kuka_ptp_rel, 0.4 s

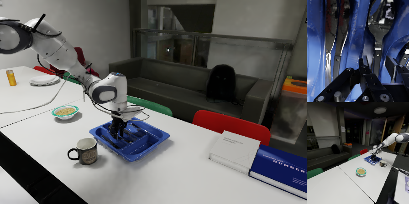R joints -17 40 -2 -102 4 141 -113, 611 -208 28, -3 2 -100, -100 -4 3, 36. Camera -8 -841 624, 76 51 -41, 57 -82 2

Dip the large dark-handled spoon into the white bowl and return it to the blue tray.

PTP_REL {A1 -0.26, A2 -0.06, A3 0.22, A4 -0.23, A5 0.23, A6 0.38, A7 -0.30}
GRIP(35.9)
